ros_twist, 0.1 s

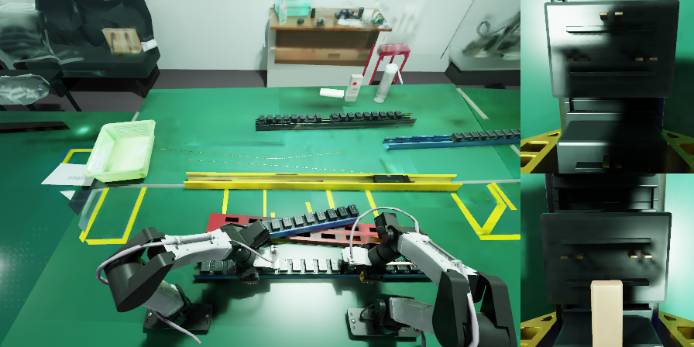R 158 -277 35, -1 25 -97, 100 3 0, 53. L 147 83 34, 0 -25 -97, -100 -3 0, 53. Camera -129 51 876, 64 2 -77, 3 -100 -1

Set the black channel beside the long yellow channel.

right_twist: {linear: {x: 0.001, y: 0.000, z: 0.025}, angular: {x: 0.00, y: 0.00, z: 0.00}}
right_gripper: {position: 0.012}
left_twist: {linear: {x: -0.001, y: 0.002, z: 0.025}, angular: {x: -0.02, y: 0.03, z: -0.01}}
left_gripper: {position: 0.012}
